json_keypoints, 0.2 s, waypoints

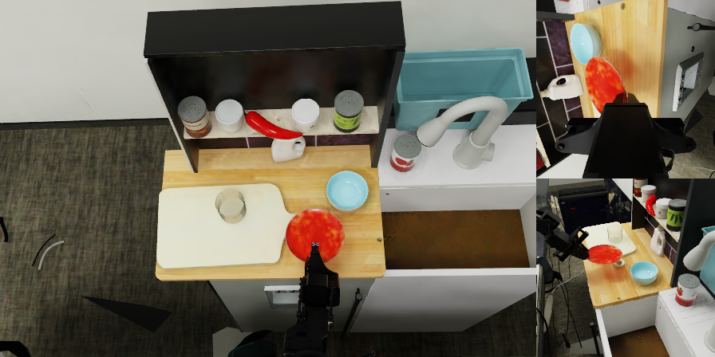R 214 -12 70, 65 -2 -76, -76 3 -65, 4. Camera -1 0 937, 39 7 -92, 1 -100 -7
{"arm": {"points": [136.6, -9.6, 161.4, 223.7, -12.0, 78.0, 205.1, -11.2, 62.1]}}

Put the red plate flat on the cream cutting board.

{"arm": {"points": [141.3, 9.6, 172.3, 225.4, 19.2, 86.7, 210.2, 17.6, 73.9]}}
